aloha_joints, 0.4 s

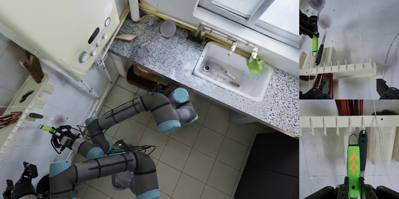R joints 160 -61 73 -170 -137 198, 335 417 671, 91 33 -25, 34 -94 -2, 20. L joints 144 -116 78 -95 -128 33, 223 561 893, 82 7 -57, -9 100 0, 88. Camera -74 72 1764, 15 -14 -98, -70 -72 0
[2.509, -2.025, 1.355, -1.652, -2.231, 0.582, 1.00, 2.787, -1.072, 1.279, -2.973, -2.395, 3.451, 0.23]

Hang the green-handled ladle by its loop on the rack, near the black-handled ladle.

[2.509, -2.025, 1.355, -1.652, -2.231, 0.582, 1.00, 2.814, -0.826, 0.912, -2.953, -2.446, 3.357, 0.00]
